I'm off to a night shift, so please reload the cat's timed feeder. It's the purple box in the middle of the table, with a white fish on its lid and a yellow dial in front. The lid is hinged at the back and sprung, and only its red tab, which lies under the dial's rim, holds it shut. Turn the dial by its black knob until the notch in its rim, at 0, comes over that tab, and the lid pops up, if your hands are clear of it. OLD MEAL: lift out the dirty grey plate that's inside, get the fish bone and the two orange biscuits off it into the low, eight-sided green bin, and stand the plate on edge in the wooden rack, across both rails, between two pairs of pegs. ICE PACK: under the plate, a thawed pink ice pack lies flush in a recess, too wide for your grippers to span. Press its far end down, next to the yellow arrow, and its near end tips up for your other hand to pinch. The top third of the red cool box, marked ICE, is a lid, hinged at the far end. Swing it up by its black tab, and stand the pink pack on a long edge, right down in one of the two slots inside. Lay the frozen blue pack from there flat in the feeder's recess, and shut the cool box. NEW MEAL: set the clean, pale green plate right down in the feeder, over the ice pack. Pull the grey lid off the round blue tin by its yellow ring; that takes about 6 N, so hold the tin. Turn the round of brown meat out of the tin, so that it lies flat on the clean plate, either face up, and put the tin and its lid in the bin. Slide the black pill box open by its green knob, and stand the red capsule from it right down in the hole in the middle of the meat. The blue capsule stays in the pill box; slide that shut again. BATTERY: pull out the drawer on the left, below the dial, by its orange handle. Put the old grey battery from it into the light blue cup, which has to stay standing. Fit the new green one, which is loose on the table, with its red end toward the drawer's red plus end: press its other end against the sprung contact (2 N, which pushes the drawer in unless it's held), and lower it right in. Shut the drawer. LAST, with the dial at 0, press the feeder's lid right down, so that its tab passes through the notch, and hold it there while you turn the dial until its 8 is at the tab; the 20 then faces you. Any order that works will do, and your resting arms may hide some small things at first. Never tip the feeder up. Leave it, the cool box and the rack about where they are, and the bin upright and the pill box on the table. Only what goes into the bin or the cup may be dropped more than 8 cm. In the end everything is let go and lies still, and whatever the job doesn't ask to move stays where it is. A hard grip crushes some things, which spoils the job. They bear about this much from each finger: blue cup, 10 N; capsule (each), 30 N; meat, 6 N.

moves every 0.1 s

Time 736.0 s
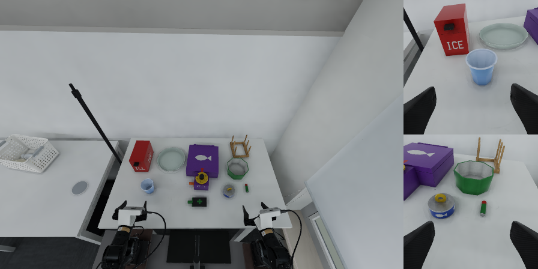C549 R568705316489540591599496514088 L422705319496540591600510500088

R494496499492495495460 L497497508495498500460
R488491497483489490460 L494494516491496500460
R481483501477482485471 L490488533490494499460
R477475506475478484490 L488480547492493499460
R472474514475475484500 L484481561496493499468
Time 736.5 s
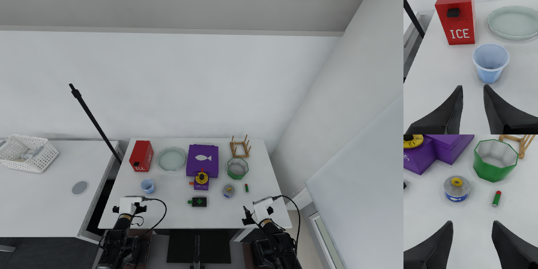C549 R561701316480567572593489536044 L419707327490557581599509506017

R469476520475472484500 L481485570499493499485
R461477529477469486500 L479490575503494500500
R454478535478467488500 L477492577507495501500
R447481540482467491500 L478500569508496501500
R443483541485468494500 L479505561507496501500
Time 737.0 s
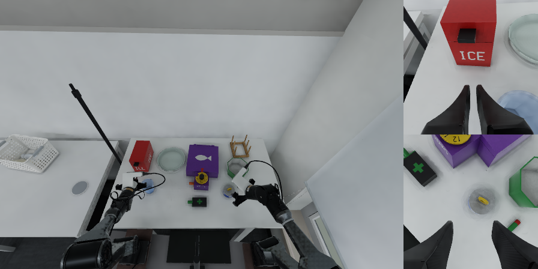C549 R544693332472590535566491575044 L411711354484562577599509513006

R441487540489469497500 L484505546507497501500
R440488538492470499500 L488502536507498501500
R439490535495471501500 L492493523507499502500
R438490532497472503500 L495486515507499502500
R441491526498475504500 L497481510507499502500
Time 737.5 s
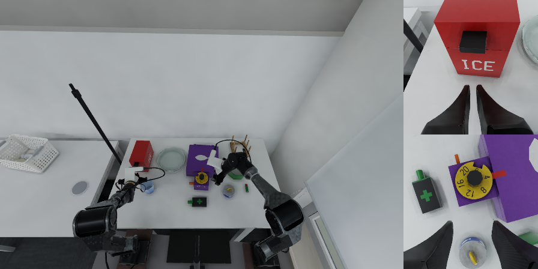C549 R518696353466593513531498595044 L408717362482562576598509515006

R445490520499477505500 L497480509507499501500
R457488510500481505500 L497480509507500501500
R467485503500485505500 L498481509507500501500
R482480495500490505500 L499483507506500501500
R491475490501494505500 L500487504505500501500
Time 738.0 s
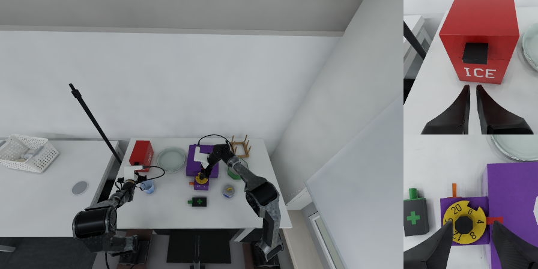C549 R504702361463593505513500599044 L407715364482559578598510515006

R497472488501496504500 L499492502503500500500
R498471487501497504500 L499496501
R498470487501498504500
R498471487501498504500
R498473489501498504500
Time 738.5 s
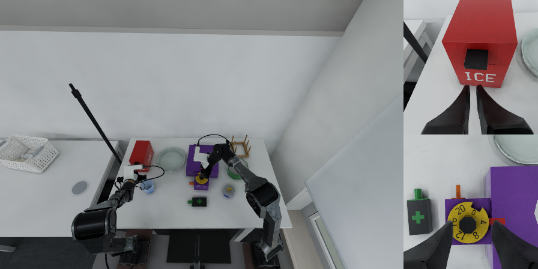C549 R503699360461592504511501599044 L407713365482557580598509516006

R499479493501499503500
R500489496
R500496498
hold
hold
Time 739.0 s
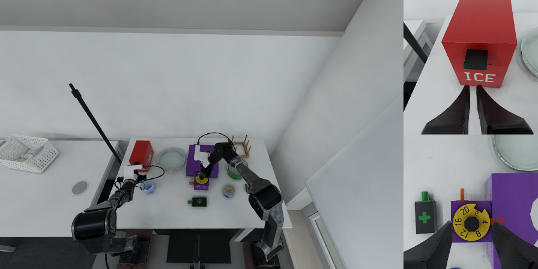C549 R503694358460591504510500599044 L407713365482557580598509516006

hold
R500514501
R501527501
R501539501
R501544502
R500542503
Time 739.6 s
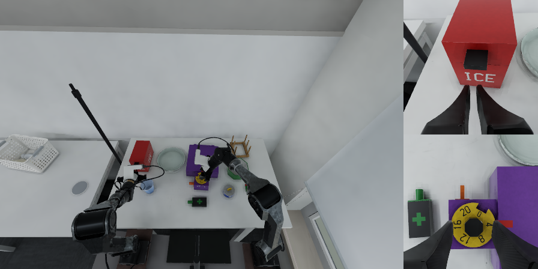C549 R503704358459591504510500599044 L407713365482557580598509516006

R500537503
R500525502
R501515501
R501509500
R501508499
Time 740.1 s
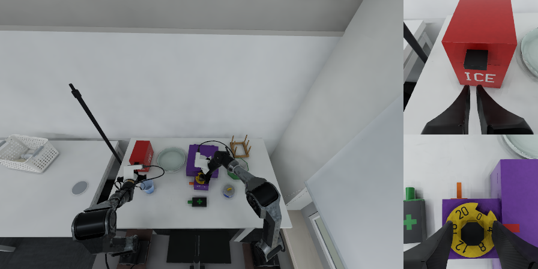C549 R503710358459591505510500599044 L407713365482557580598509516006

R501508499
R501508499
R501507500
R501505500
R501502500
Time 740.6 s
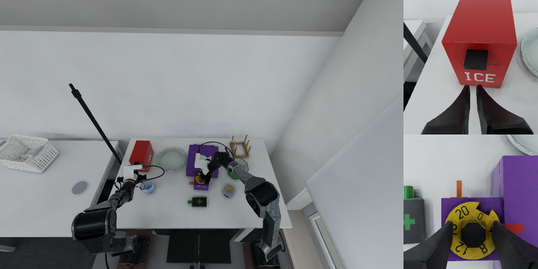C549 R503712358459591504510500599044 L407713365482557580598509516006

hold
hold
R500500500500499499495
R500500500500499499495
R500500500500500499492
R500499500501500500492
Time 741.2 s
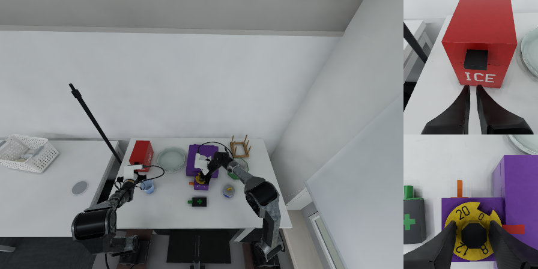C549 R503712358459591504510500599035 L407713365482557580598509516006

R501499500501500500492
R501499501501500500492
R501499501500500500492
R501499500500500500492
R500499499500500500492
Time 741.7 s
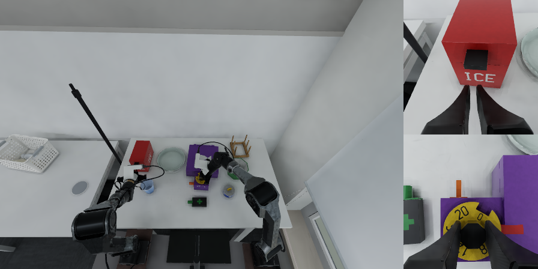C549 R503712358460591504510500599026 L407713365482557580598509516006

R500499499500500500495
R500499499500500500495
R500499499500500500506
hold
hold
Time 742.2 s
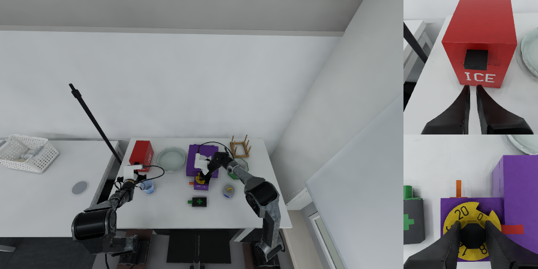C549 R503712358460591504510500599026 L407713365482557580598509516006

hold
R501500501500509500500 L500503511
R501500502500519500500 L501505522501501500500
R501501503501529500500 L500500525
R501501505501535500500 L501494522
R501500506501536501500 L502484514
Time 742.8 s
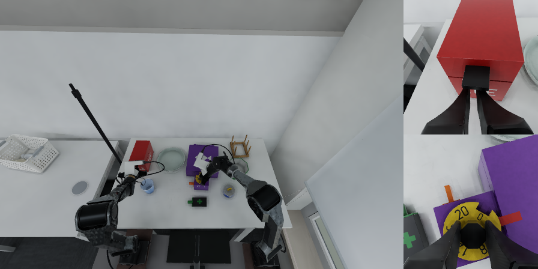C549 R503712359463591517542500591026 L406713371482558580598509516006

R501500506502536501500 L502477510
R500500506502535501500 L502462512
R500499506502534502500 L502451515505501501500
R501500504501532501500 L503442521506501501500
R501500502500530501500 L503439525505501501500
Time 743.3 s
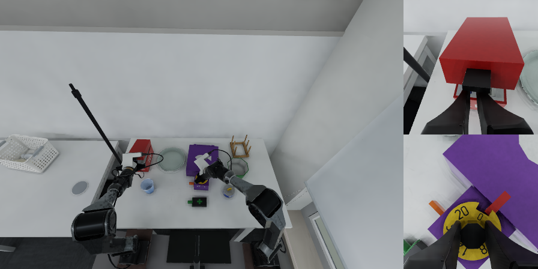C549 R504712359475592532579500561026 L406700376482558580598509516006

R501500501500525501500 L503440529504501501500
R502499501500520501500 L503442532503501500500
R501500501500512500500 L504447536503502500500
R501500501500507500500 L504453540
R501499501501503500500 L504460545
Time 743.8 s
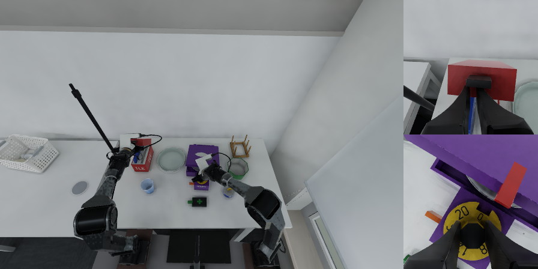C549 R505712358482591536590501544026 L406680392483556581599508515006

L505462548502502500500
L505465550503502500500
L505467551504502500500
L505472546504502500500
L505477539504502500500
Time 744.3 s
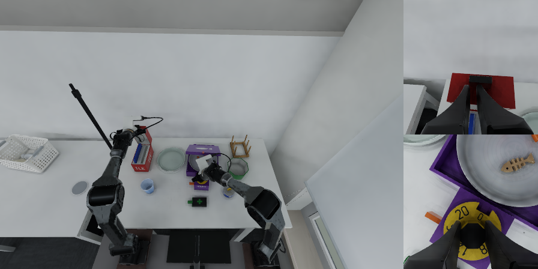C549 R505712358482591536591501542026 L406671413484556581599508513006

L505481531504502500500
L506482526504502500500
L506483515504502500500
L506482505504502501500
L506482499503502501500
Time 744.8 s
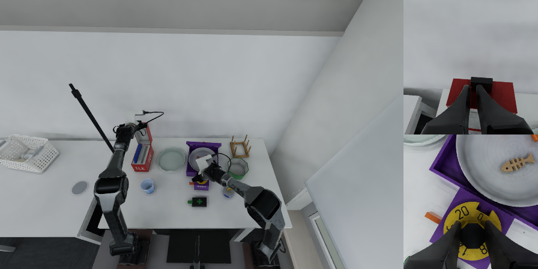C549 R505712358482591536591501542026 L406672422485556582599507513006

L506481498503502501500
L506482498504501501500
L506482497504501500500
L505483497504501500500
L503486497503501501500
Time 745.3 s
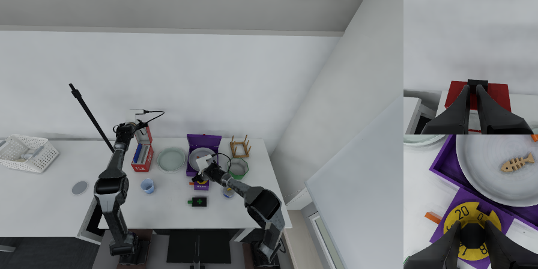C549 R505712358482591536591501541026 L407670422486555582599507512006

L501491498
L500496499
hold
hold
hold
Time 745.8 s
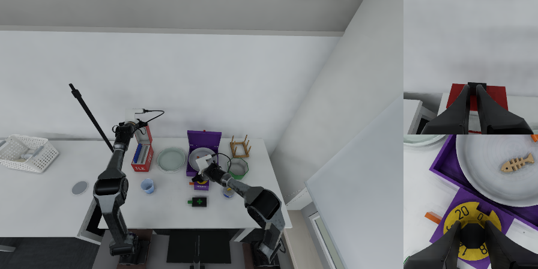C549 R505712358482591537591501542026 L408667422486553583599508512006

hold
R500500501500500500518 L503495489500500499500
R500500501500500500518 L505489478
R499500501500500500510 L523495479503498486500
R498501503 L540504485505497474500
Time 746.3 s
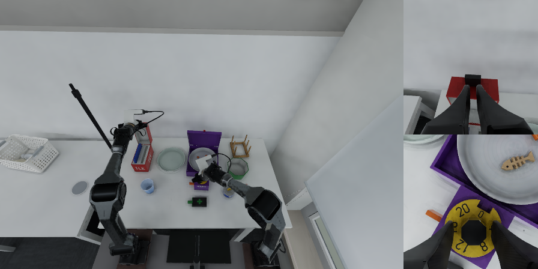C549 R505712358483592536591501542043 L410664417487553584599505512006

R496488506501500501500 L551517491506494463500
R494475509503500503500 L553525492505493458500
R498471516501511509500 L549528491504491456500
R504471521498522516500 L546527490503490456500
R512479525494532521500 L542526487502488456500
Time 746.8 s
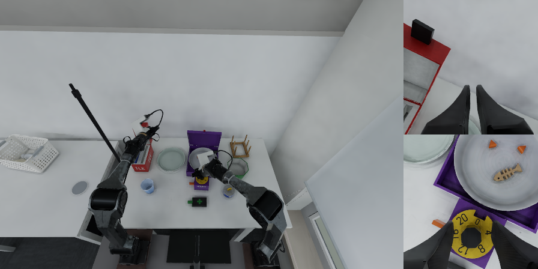C549 R506705362480590538595508531043 L433673411506548588582448522006

R517485526491537523500 L539526485501487457500
R519493523489539522500 L533526482500486457500
R521498521487539522500 L530526481500485458500
R522505518486539521500 L524527478499483459500
R523510516485539520500 L521528476499482459500
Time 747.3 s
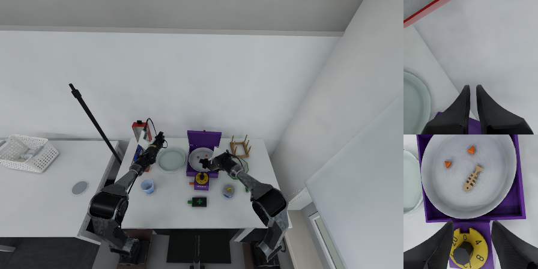C549 R515704368476590537591534476043 L447681402512540591533412535006

R524516513483539518500 L515528473499482461500
R525521510482538517500 L511529472499482463500
R521521506484532514500 L506526476498485470500
R517519503486526511500 L503523480498487477500
R509513501491516507500 L501517489498493487500
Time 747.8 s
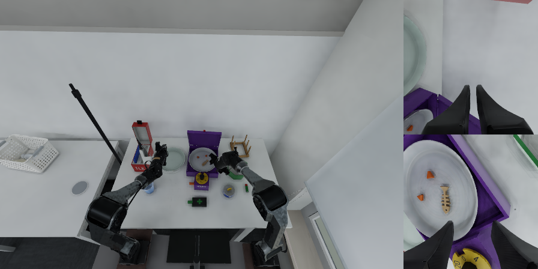C549 R524710371475592531564539435043 L450687391506535594482408535006

R504509500495509504500 L502514495498497495500
R501506500497504503500 L503513499
R500505501497503502500 L504513500497502502500
R500504501498502502500 L504514500497502502500
R500504501498502502500 L504514500496502502500
